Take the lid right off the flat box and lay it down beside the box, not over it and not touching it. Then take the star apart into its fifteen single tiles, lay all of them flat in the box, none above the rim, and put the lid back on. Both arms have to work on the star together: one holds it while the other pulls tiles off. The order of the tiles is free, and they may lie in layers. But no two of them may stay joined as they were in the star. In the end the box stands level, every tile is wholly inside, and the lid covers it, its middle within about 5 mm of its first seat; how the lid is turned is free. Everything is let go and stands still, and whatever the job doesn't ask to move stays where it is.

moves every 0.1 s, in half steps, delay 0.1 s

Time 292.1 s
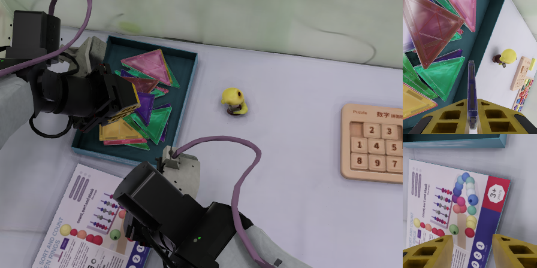C569 R482687287465588534591540489033 L475683333569570521566428523004

R497494472526542489500 L510532490
R499498474522538490500 L512532489
R508502486520536490500 L512528489
R509508492518532490500 L512526489
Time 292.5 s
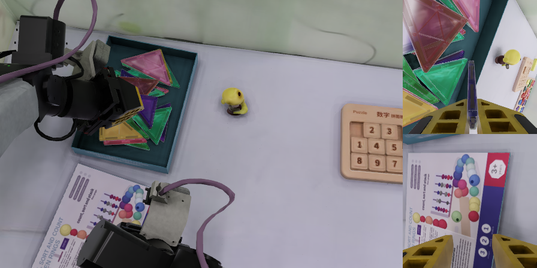C569 R479687279474586545591537481033 L476686332569570521566428523004

R507510495517528491500 L512524489
R504506497515522491500 L510522490
R503504504513520493500 L508522490
R499504506513518493500 L508520490
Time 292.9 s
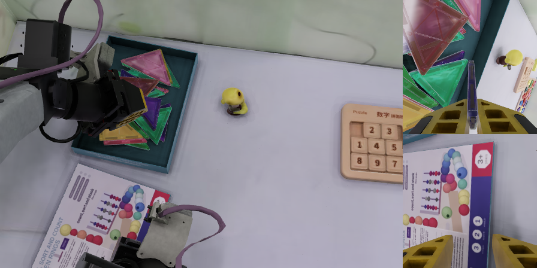C569 R480690276482585549591534475033 L477687332569569521566428522004

R498506509513516495500 L508520488
R495506507513514495500 L508520486
R498502509513512495500 L508518486
R496498511512510498500 L506516489
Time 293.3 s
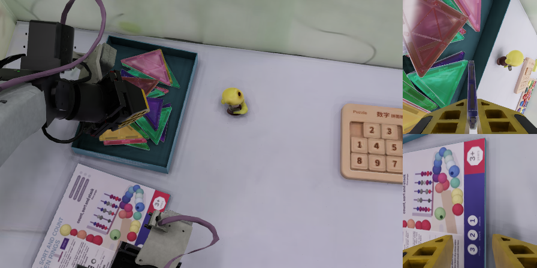C569 R480692275487584552590532471033 L478688332569569522566428522004

R496494513512508498500 L504516489
R494492513510506498500 L504516489
R494492511510504498500 L504516487497502505497
R494492511510504498500 L502514489
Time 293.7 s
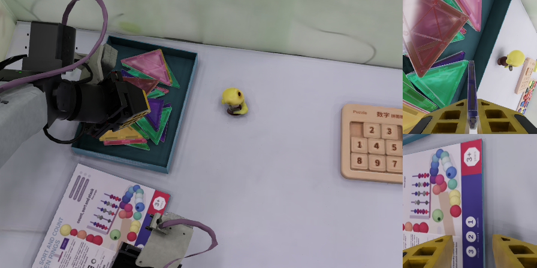C569 R480692275488583554589533469033 L478689332568570521566429522004

R498494509508502498500 L501508494
R499496506 L499504496
R501498504
hold
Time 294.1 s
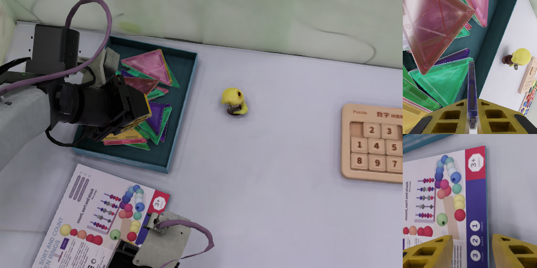C569 R480692276489582557589533470033 L478690331567571520567430523004

hold
hold
hold
L497502496
L495506493
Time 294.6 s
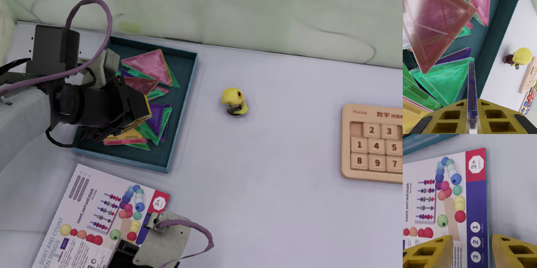C569 R480691276489581557589533470033 L478690331567571520567430523004

L497506494502500500514
L497502496502500500513
L496496503504500499510
L497492507
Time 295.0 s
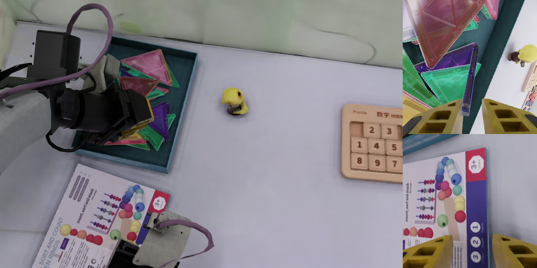C569 R480691276489581557589533470033 L478692329567572519568430524016

L497492507
L497492505
L493488503
L488484500
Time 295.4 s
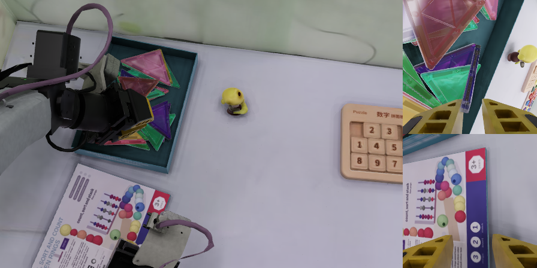C569 R480691276489581557589533470033 L478692329567572519568430524016

L481478496
L472470493
L468452492
L469438490
